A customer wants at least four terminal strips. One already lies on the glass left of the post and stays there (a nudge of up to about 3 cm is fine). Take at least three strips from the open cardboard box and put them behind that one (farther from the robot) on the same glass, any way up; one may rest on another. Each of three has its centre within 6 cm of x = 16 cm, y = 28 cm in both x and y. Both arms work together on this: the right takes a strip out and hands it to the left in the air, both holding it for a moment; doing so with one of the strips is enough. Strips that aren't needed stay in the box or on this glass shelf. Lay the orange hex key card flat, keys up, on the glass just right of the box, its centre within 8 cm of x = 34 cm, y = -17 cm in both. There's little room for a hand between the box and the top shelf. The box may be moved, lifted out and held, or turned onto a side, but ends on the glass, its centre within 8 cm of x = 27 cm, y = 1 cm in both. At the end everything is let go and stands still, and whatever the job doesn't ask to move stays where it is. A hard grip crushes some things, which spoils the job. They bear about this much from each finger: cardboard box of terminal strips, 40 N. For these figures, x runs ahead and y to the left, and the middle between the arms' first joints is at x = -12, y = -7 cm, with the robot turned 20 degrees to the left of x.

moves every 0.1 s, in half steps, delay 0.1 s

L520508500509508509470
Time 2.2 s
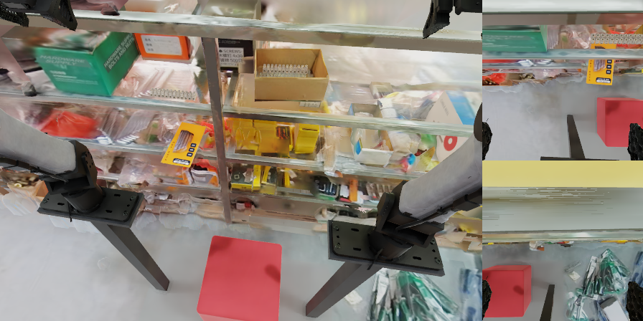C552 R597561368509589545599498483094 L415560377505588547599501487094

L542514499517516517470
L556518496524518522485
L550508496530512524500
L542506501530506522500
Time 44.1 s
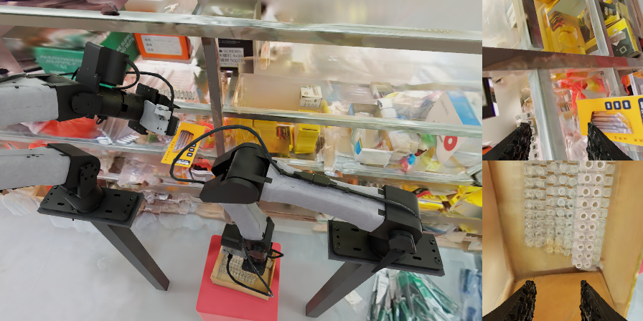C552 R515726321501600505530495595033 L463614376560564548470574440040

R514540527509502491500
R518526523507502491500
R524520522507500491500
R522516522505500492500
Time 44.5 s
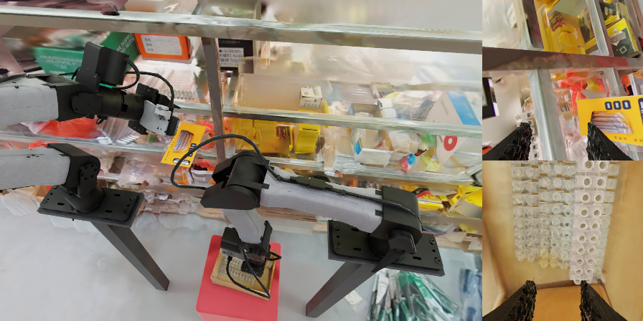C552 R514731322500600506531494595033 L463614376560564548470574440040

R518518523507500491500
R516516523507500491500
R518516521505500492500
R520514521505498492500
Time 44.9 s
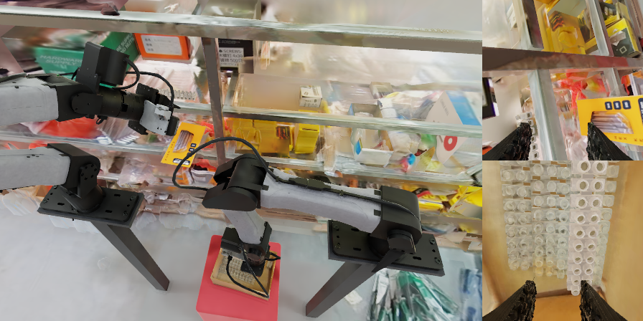C552 R513735323500600507532494595033 L463614376560564548470574440040

R522514520505498492500
R521510518505498492500
R519506517505498492500
R519502515505498492500
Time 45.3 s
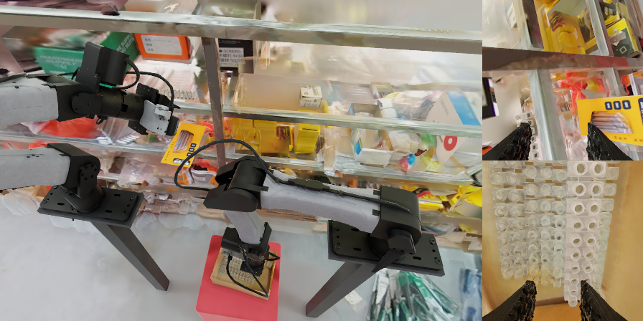C552 R513737324500600507532494595033 L463614376560564548470574440040

R519500515505498492500
R519498515505498492500
R521498514505498492500
R521498514505498492500
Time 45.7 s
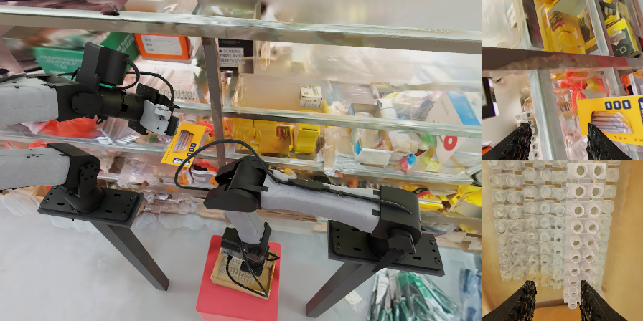C552 R513737324500600507532493595033 L463614376560564548470574440040

R519498513505498492500
R515498507504500494500
R508498503
R504500502
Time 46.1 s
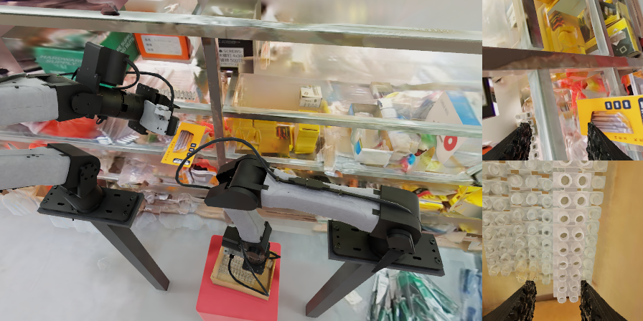C552 R516737326503600509531490595033 L463614376560564548470574440040

hold
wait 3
R502506506
R505510514
R505510514
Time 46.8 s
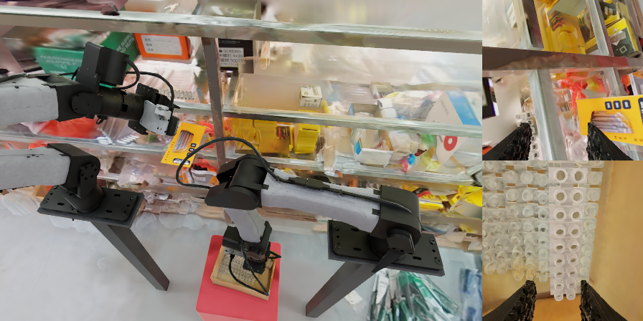C552 R516737327504600509531490594033 L463614376560564548470574440040

R501514508
R496516500
R494516498
R496518498
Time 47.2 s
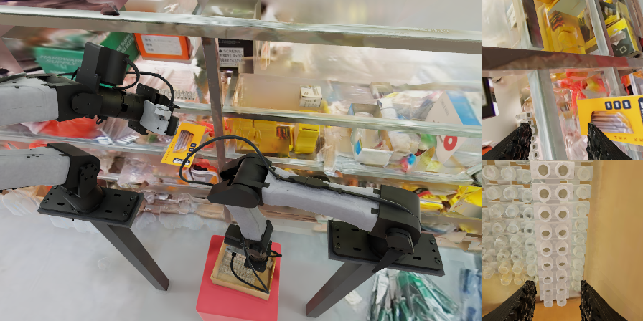C552 R517739328504600509532490594033 L463614376560564548470574440040

R494518496
R492520497
R494516496
R496510496
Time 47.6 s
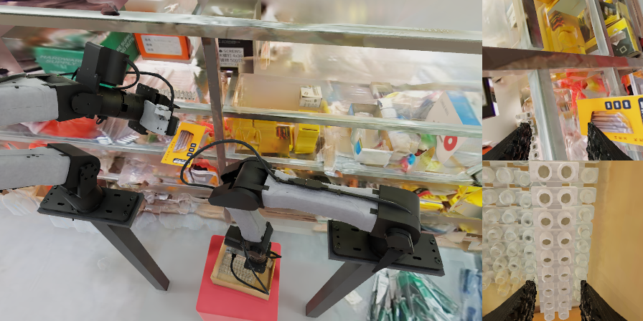C552 R517742328504600509532490594033 L463614376560564548470574440040

R498506496
R498504496
R498504496
R498504496
R500504496
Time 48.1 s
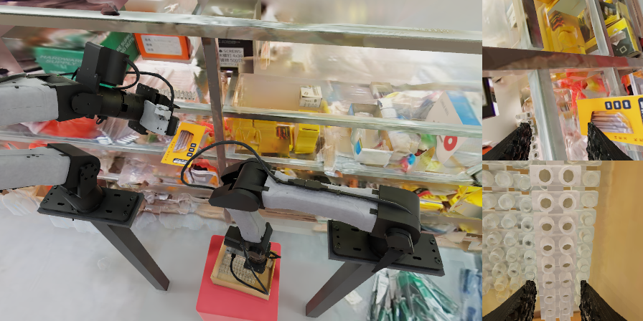C552 R517742328504600509532490594033 L463614376560564548470574440040

R500502496
hold
hold
hold
R502500498500498500477 L502500500500500500510
